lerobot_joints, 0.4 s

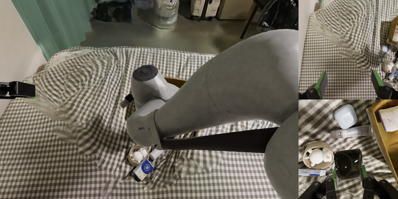R joints 8 10 23 -142 -11 147 -6, 394 -18 92, -3 -5 -100, 74 -68 1, 47. L joints 5 -63 7 -160 1 126 10, 351 324 426, 50 0 -87, 1 -100 0, 88. Camera 53 3 834, 55 -2 -83, -4 -100 0
{"right_j1.pos": 8.4, "right_j2.pos": 10.1, "right_j3.pos": 22.9, "right_j4.pos": -141.8, "right_j5.pos": -10.6, "right_j6.pos": 147.3, "right_j7.pos": -6.5, "right_grip.pos": 53, "left_j1.pos": 5.4, "left_j2.pos": -62.8, "left_j3.pos": 6.6, "left_j4.pos": -159.8, "left_j5.pos": 1.4, "left_j6.pos": 126.2, "left_j7.pos": 9.8, "left_grip.pos": 100}

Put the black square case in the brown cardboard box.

{"right_j1.pos": 8.4, "right_j2.pos": 9.2, "right_j3.pos": 23.0, "right_j4.pos": -142.1, "right_j5.pos": -10.7, "right_j6.pos": 147.0, "right_j7.pos": -6.1, "right_grip.pos": 7, "left_j1.pos": 5.4, "left_j2.pos": -62.8, "left_j3.pos": 6.6, "left_j4.pos": -159.8, "left_j5.pos": 1.4, "left_j6.pos": 126.2, "left_j7.pos": 9.8, "left_grip.pos": 100}
